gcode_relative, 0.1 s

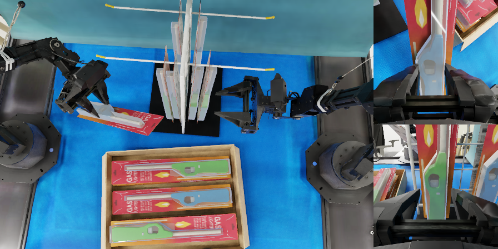R 136 -95 147, 1 100 -1, 100 -1 -1, 49. L 106 231 123, -48 -45 -75, -84 50 23, 36. Camera -141 -16 916, 27 1 -96, 6 -100 1

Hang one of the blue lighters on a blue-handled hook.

T1 G91 G1 X0.4 Y-0.1 Z0.3 A0.0 B0.0 C0.0 S50.0
T2 G91 G1 X10.4 Y6.0 Z2.1 A-3.8 B0.7 C1.4 S0.0
